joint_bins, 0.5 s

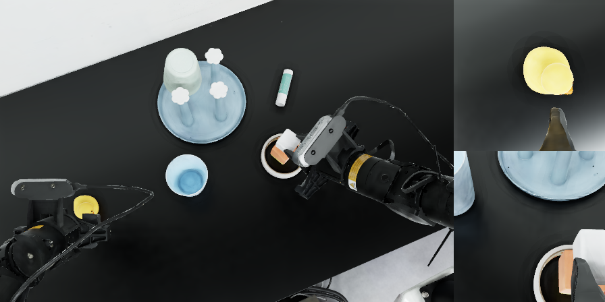R joints 16 95 -28 -24 -19 12, 337 -174 120, 64 30 -71, 46 -89 4, 26. L joints -7 107 -57 -15 27 25, 374 217 92, 28 -16 -95, -40 -91 3, 45. Camera 226 8 765, 23 -10 -97, -41 -91 0

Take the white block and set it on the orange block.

125 129 131 124 120 133 54 129 130 127 133 126 121 114
